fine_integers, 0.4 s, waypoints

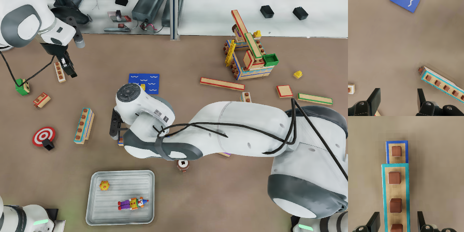R 337 132 51, 0 1 -100, 100 3 0, 55. L 539 398 247, 0 0 -100, -88 -47 0, 54. Camera 11 -1 904, 45 0 -89, 2 -100 1
33695,13193,5104,-21826,-22482,-196,5508,53919,39832,24668,26916,-16164,-21,5426

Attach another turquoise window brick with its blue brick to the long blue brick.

35213,7640,11527,-22474,-21863,-163,5560,48331,39863,20941,29124,-10938,-1364,5410
